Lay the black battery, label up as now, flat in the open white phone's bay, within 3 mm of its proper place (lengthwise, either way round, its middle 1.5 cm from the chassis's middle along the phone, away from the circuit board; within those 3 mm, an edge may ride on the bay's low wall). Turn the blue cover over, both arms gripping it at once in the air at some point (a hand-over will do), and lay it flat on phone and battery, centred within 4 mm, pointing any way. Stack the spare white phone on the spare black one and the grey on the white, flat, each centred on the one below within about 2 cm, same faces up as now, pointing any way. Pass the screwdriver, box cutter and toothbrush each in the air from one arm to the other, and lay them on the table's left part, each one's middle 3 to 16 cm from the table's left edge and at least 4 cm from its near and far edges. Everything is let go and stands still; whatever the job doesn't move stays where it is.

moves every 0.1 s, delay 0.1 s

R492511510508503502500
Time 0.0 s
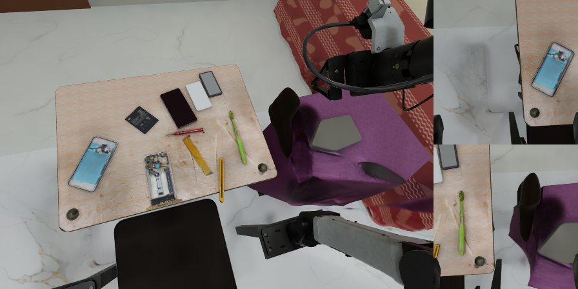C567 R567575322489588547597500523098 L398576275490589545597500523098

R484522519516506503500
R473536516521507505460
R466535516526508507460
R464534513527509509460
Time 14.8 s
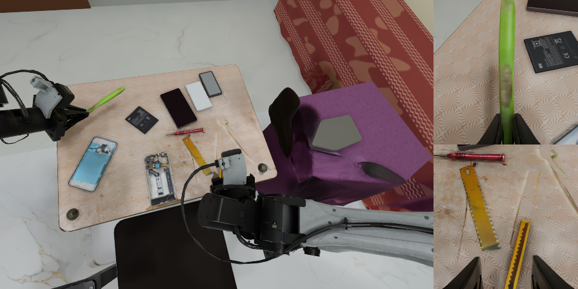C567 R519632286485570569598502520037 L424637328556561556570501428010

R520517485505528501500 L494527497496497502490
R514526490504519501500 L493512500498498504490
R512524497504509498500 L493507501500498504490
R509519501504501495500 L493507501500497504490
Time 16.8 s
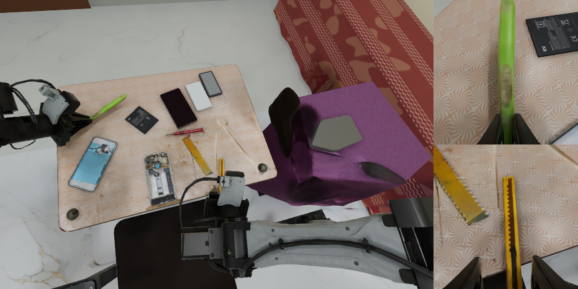C567 R519642280497571570600506498037 L423641327555564555571499430010

R506499501502499496500 L497504500
R506499501502499496500 L498504499
R506499501502499496500 L499504499
R506499501502499496500 L499504499
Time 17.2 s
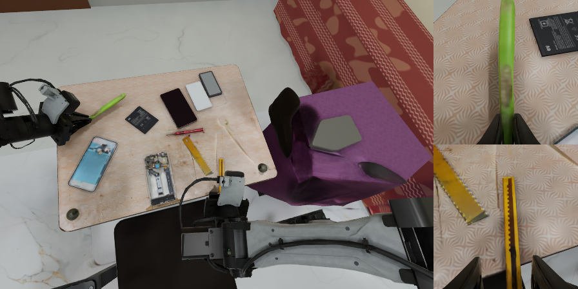C567 R519642280497571570600505498037 L423641327554564555571501430010

R505499501502499497500 L499504498
R505499501502499497500 L499504498
R505499502502499497500 L499504497
R505499502502499497500 L499504498
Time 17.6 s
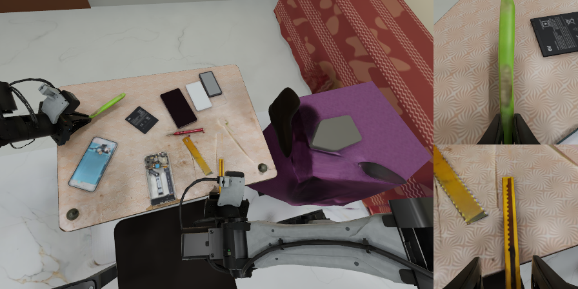C567 R520642279498571570600505498037 L423641327553564556571501430010

R505500502502499497500 L499504498
R504508503503499498500 L498513499
R502516503505499500500 L497522500501500501490
R504522503505499498500 L497528498
R505521504505499498500 L497532495498500501491
R504515504505499499500 L498525495
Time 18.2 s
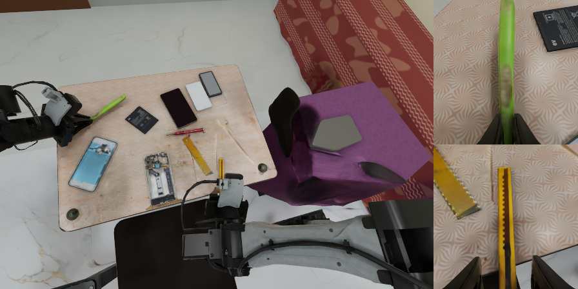C567 R521647279499571571600502499037 L422645327553564556571502430010

R504510504504499499500 L499518497499500500491
R504507504504500499500 L500515497498500499490
R505506503503500498500 L501518495497500499490
R502504501502500499500 L500513495497500499490
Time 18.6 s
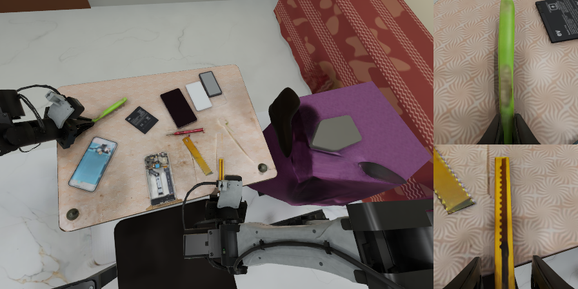C567 R521650280499570572600502500037 L422648328553563557571503430010

R500503499499500501500 L499509496497500499490
R500503499499500501463 L499509495497499499522
R500503499499500501463 L499509495497499499522
R502503499499500500483 L499509495497500499518
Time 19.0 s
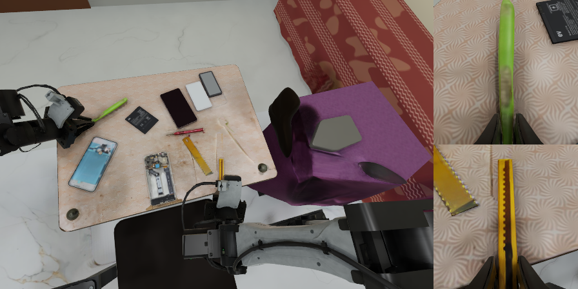C567 R520650280498569572600503500012 L422648328553563557571503430030

R502503499499500499489 L500509495497500499500
R502503499499500499489 L500509495497500499500
R502503499499500499489 L500509495497500499500
R507483501500496493490 L500509495497500499500
R512464503501493486490 L500509495497500499500
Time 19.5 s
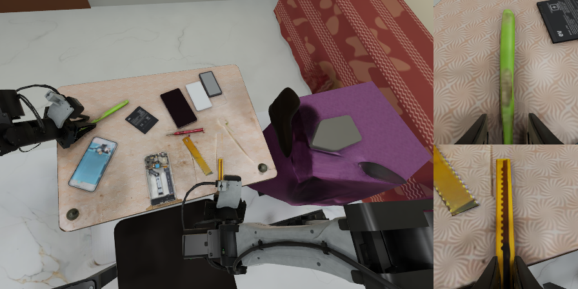C567 R521650280498569572600502500012 L422648328553563557571503430030

R487448508501480492490 L500509495497500499500
R460442514500468499490 L501507496
R439450524505454505490 L501504497
R423458530510443509490 L501502498
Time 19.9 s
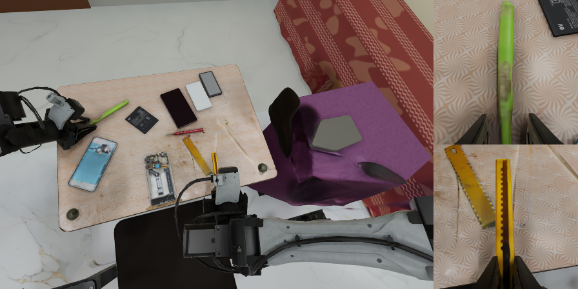C567 R515636282487570570598501518012 L422649327553564556572502430030

R423471529511439508490 L506484489495503499500
R426477527511436505490 L511466481491505497500
R431477524510436506490 L522443473491515497500
R437480519509437505490 L532424469495524498500
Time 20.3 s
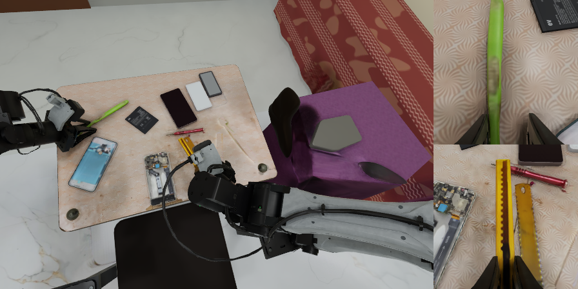C567 R499632295452569553576502565012 L423646323555568548569495428030

R445486514505441504490 L545434466497537497521
R449485514503445505490 L557456459496546495521
R456486514502453505490 L561473454493549495512
R464490512501460504490 L558481452491548496500
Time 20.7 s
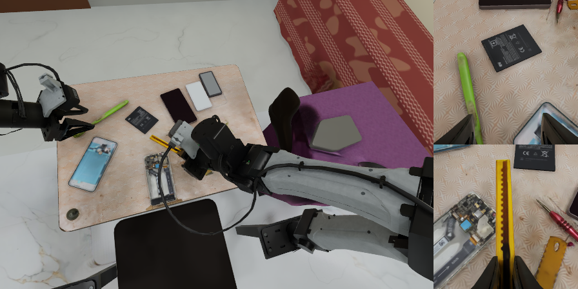C567 R486633304435571525538503592012 L435628319568568527538499407051

R472494509500468503490 L552483460493544498500
R478496509499475503490 L548480469497540499500
R484496508500483503490 L547496482501531500500
R487496508500489503490 L545515490502523501500
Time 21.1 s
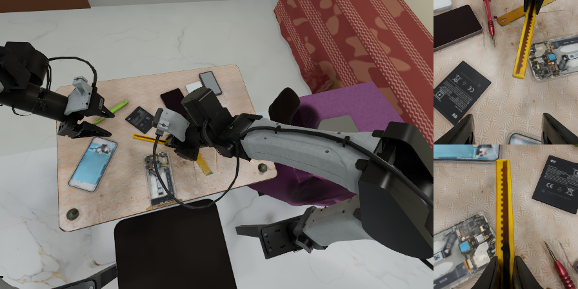C567 R479633308431572509517504598012 L448624314573569500502498400051

R493493506501495503490 L537521495502512500500
R497491506502500504490 L529518503503503499500
R498491505502501504490 L519512501502499499500
R498491505502501504490 L513508497499498499500
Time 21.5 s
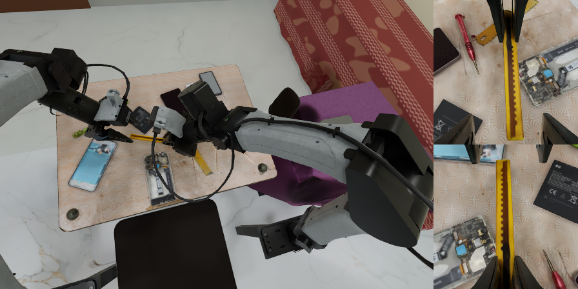C567 R478633309431572506512504599012 L460631313572569491486501401051

R498491505502501504490 L507500498499499500500
R498491505502501504490 L503494500500499501500
R498491505502501504490 L503492499
R498491505502501504490 L503492499
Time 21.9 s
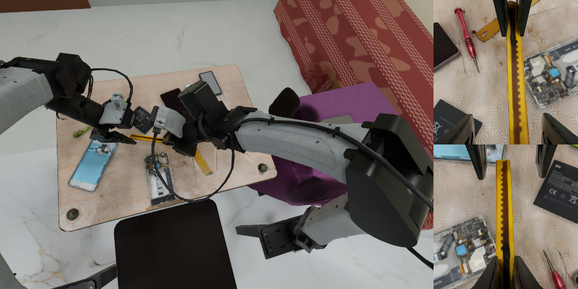C567 R478633309431572506512504599012 L460634313572569492488501401051

R498491505502501504490 L503492498
R498491505502501504490 L503492498
R498492504502501503490 L503492498
R498493502 L504492498
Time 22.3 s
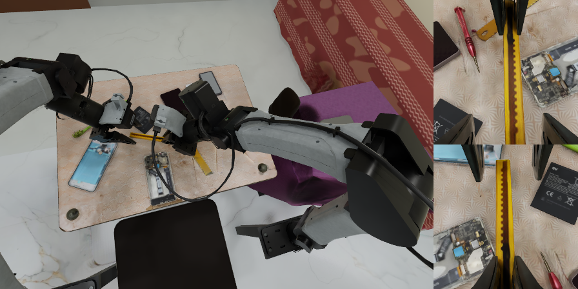C567 R478633310430571507513503599012 L460634313571570492488501401051

R499495501 L503492498
R499496500 L503492498
R499497500 L503492498
R500497500 L503492498
R500497500 L503492498
R500497500 L503492498
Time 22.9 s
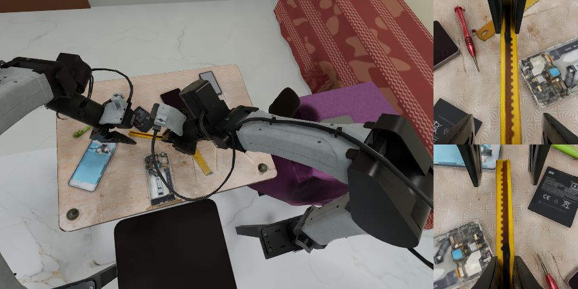C567 R478632310430571508513502599012 L461634313571570492488501401051

R500497500 L502492499
R500497500 L501492499
R500498500 L500493500
L500495500
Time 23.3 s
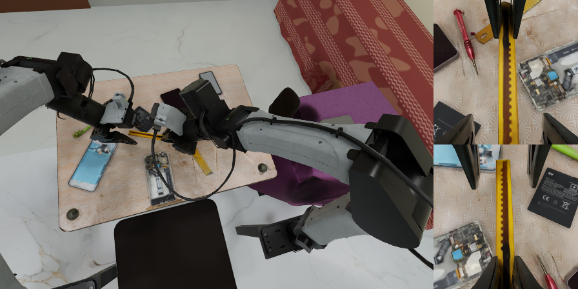C567 R478631310429570508513502599012 L461632313571570492488500401051

L500497500
L500497500
L500497501
L500497501
L500497501
L500498500
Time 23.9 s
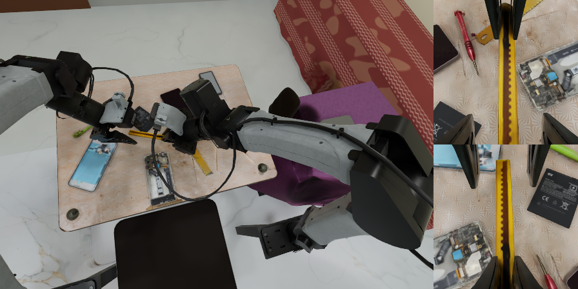C567 R478631310429570508513502599012 L461632313571570492488500401051

hold
hold
hold
hold
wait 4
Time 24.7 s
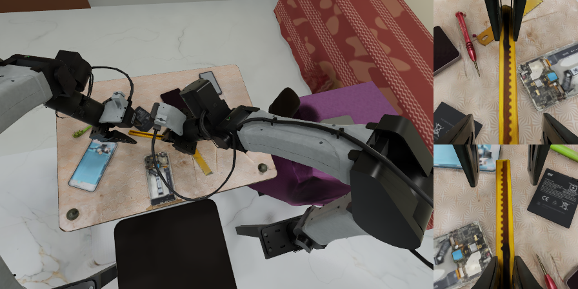C567 R478631310429570508513502599012 L461632313571570492488501401051

hold
L500500500500500500460
L500500500500500500460
L500500500500500500465
L500500501500500500486
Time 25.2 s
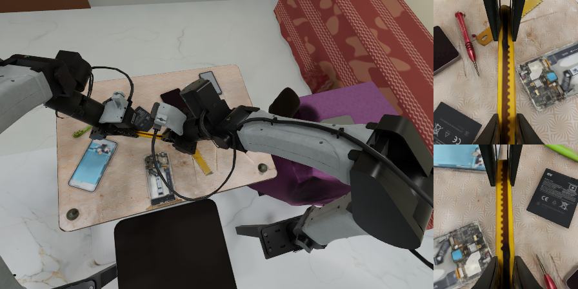C567 R478631311429570508513502599012 L461632313571570492488500401013

L500500501500500500488
L500500501500500500488
L500500501500500500488
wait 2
R500500499500500500527
R500500499500500500527
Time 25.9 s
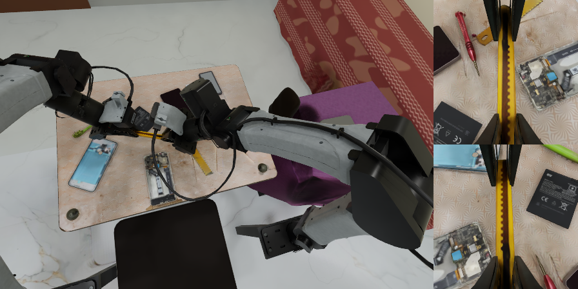C567 R478631311429570508513502599014 L461631313571570492488501401013

R500500499500500500521
hold
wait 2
R513489492499495499500 L483498505501496499490
R526479485497491499500 L465496511501492499490
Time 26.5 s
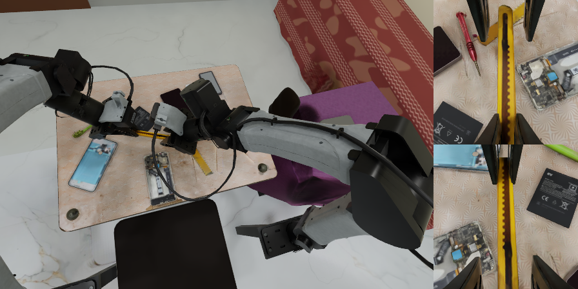C567 R478631310429570508513502599037 L461631313571570492488501401013

R540482489497482499500 L444497529503476499490
R548492495496474500500 L429499546505462499490
R542514511497469500492 L426498551506454499490
R532525521498467502492 L431494552507452499490
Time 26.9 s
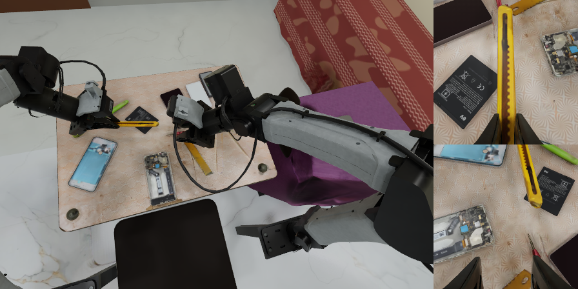C567 R490624312427569500502502600036 L444632321571570510513501401013

R519535523499471502495 L435492549507454499490
R514539518499477501500 L435492546507455499490
R508537507499485500500 L442508539504461500490
R502535502499491501500 L448523531501466500490
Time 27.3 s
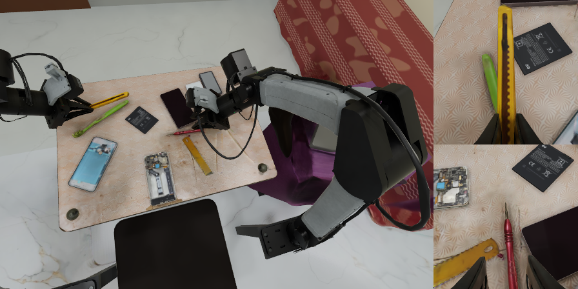C567 R497635325429569485481502598030 L423632333558569544558503419013

R500529497497496500500 L464532520500478500490
R500525496496498499500 L477539511499486501490
R500516495497499498500 L488540503498494500490
R501509498498500498500 L495538496496498500490
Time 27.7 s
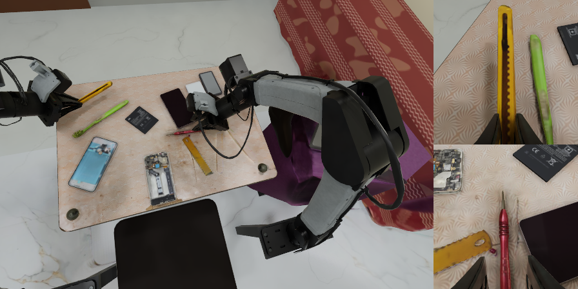C567 R497640326429569484479500598030 L417639336550569552571501430013

R502508498497500497500 L496521496
R503508496497500497500 L495507498500499501490
R503508496496500497500 L495504499
R503508496496500497500 L495504499
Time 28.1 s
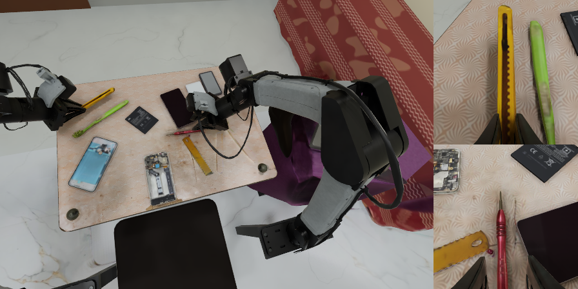C567 R497640326429569485479499598030 L417642336551570550571499430013

R503508496496500497500 L495504499
R503508496496500497500 L495504499
R503508496496500497500 L495504500
R503508496497500497500 L495502501
R502508497497500497500 L496500502
R502506498 L497500502
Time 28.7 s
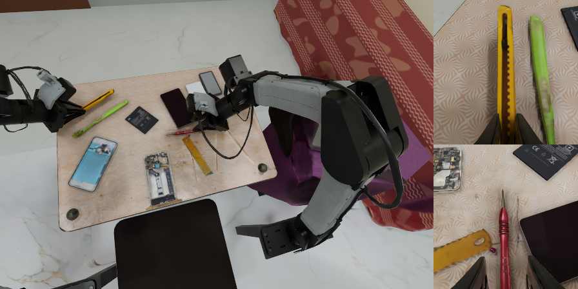C567 R497640325430569484479501598030 L416643335550571550571499430013

R501506498 L497500502
R501505499 L497500502
R500505499 L497500502
R500505499 L497500502
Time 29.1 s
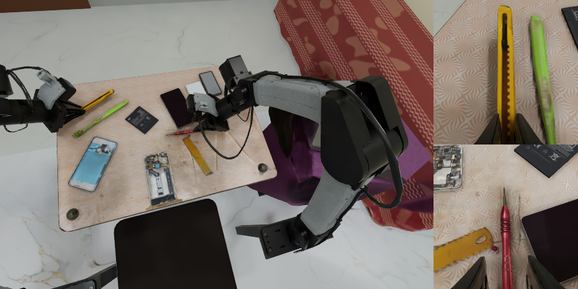C567 R498641325430570484479501598030 L416643335550570550572499430013

R500505499 L497500502
R500504500 L498500502
R500504499
R500504500
hold
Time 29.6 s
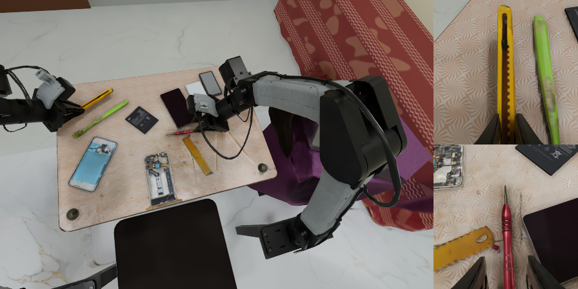C567 R498641325431570483479502598030 L416642335549570551572500430013

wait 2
R500501500 L499512501501501501490
R500499500 L497523502
L498528501
L499531499
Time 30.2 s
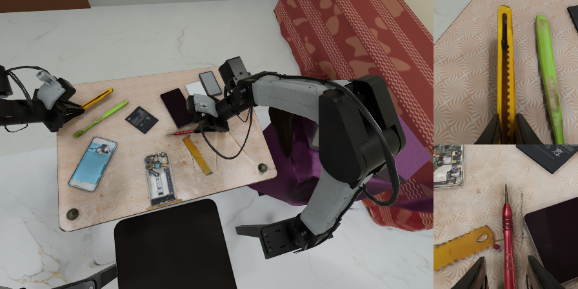C567 R498642325431570483479503598030 L415645336549570553572502430013

L500526497498500500490
L501519498498500499490
L501514499
L501514499
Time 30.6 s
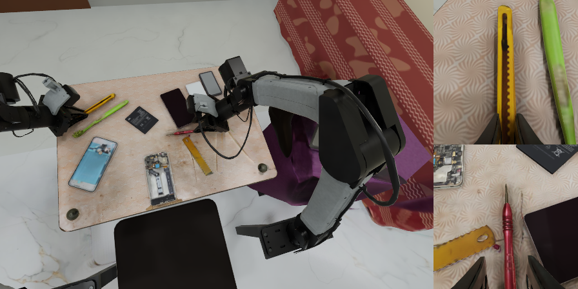C567 R498642325431570483479503598030 L415649336549570552572502430013

L501508499
L501502499498500500490
R499510499501499502500
R498521499500498503500
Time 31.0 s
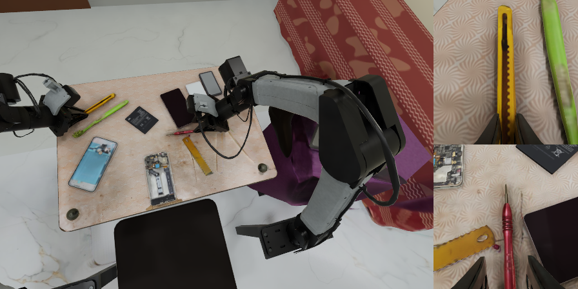C567 R498642325431570483479503598030 L415650335548570552572502430013

R499527498500498502500
R500531495
R501523494
R500516496499499502500
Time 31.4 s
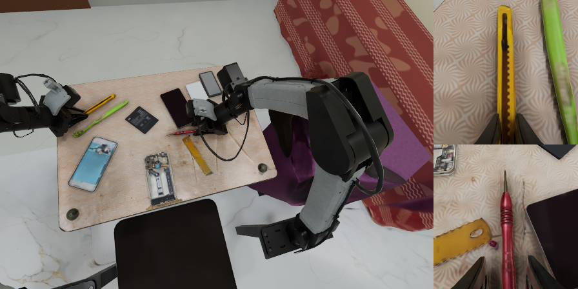C567 R498649325432571482479504598030 L415650335548571552572502430013

R500512496
R501511494498499501500
R501505496499500501500
R502501499501500500500 L500500502
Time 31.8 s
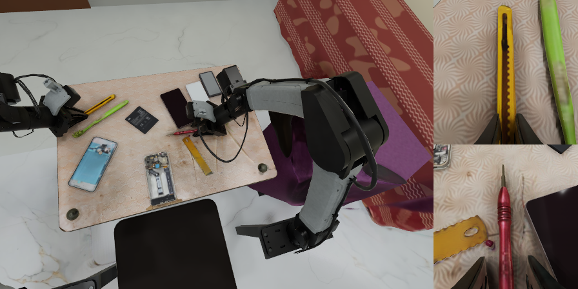C567 R498650325431570482478503598030 L415650335549571551572501431013

R502502499
R502502498
R502502498
R502502498
R502502498
R502502498
R502502498
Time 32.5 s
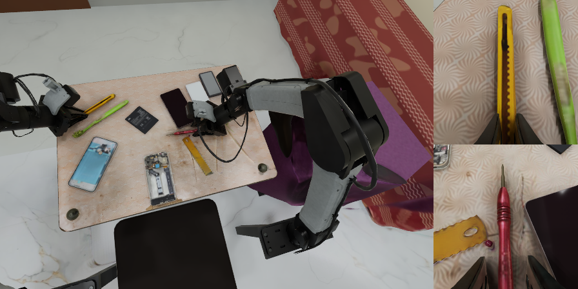C567 R497650325431570483478503598030 L415650335548571551572501431013

R502502498
R502502498
R502502498
R502502498
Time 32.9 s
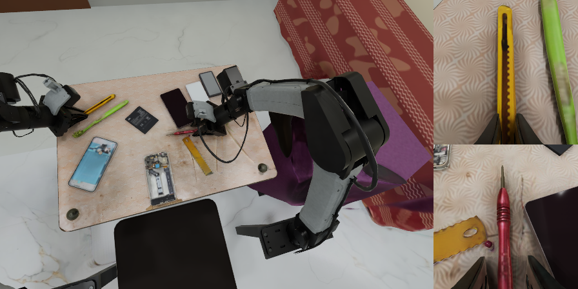C567 R497650326430570483478502598030 L415650335549571551572501431013

R502502498
R502502498
R501501499499500499477 L500500500500500500514
R500500500500500500477 L500500500500500500514
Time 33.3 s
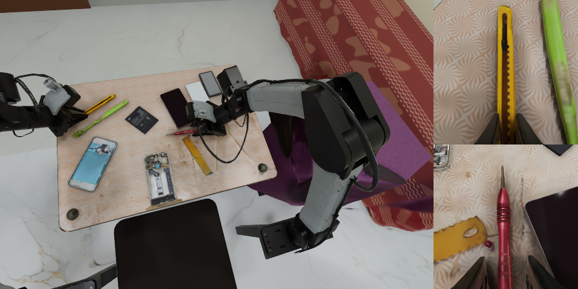C567 R497650325430569483478502598019 L415650335548571551572501431013

R500500502501500500482 L500500500500500500517
R499500502501500500492 L500500499500500500506
R499500502501500500493
R499499502501500500493
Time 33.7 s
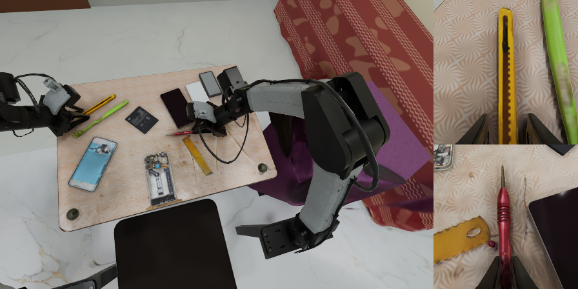C567 R498650325430569482478503598008 L415650335548571551572501431030

R499500502
R499500502
R500482497498501499493 L503481495499501500500
R502464493495501497493 L506462492499503499500
R491444496497502498493 L514440495511508504500
R478427503500503502493 L520420502525513509500
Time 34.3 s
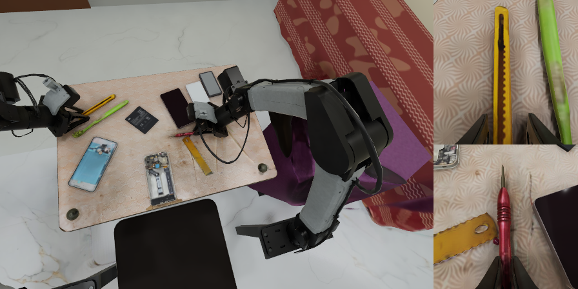C567 R499647323433572480479508598008 L415646334549572550571500430030

R452442508503503504493 L541423494543522516522
R435467506501503505493 L560438484554530520522
R436487500499502503493 L570458471553533520512
R443497500497501502493 L569462472551532520500
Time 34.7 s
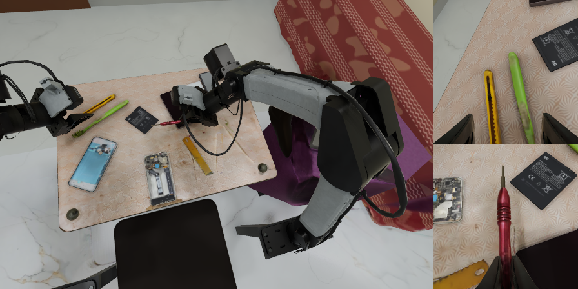C567 R486633324431571484479502598008 L428631329551560562554534423051

R457498503498502502493 L561458478548527518500
R463492505499502503493 L557456480546524517500
R471490504500501504493 L550472495534517511500
R475491503500500504493 L545492508523511507500
